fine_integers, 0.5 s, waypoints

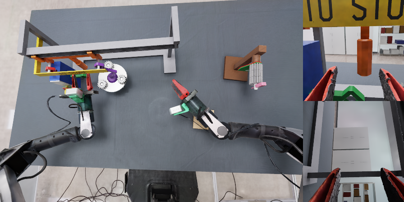R 449 -68 180, 76 66 0, 1 -1 100, 45. L 499 318 172, 98 8 17, 9 -99 -5, 51. Camera 304 -8 717, 15 7 -99, -2 -100 -7
44855,-6768,18016,7949,17092,17239,4538,49862,31753,17224,-19673,-319,-23223,5051

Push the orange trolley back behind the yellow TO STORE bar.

done
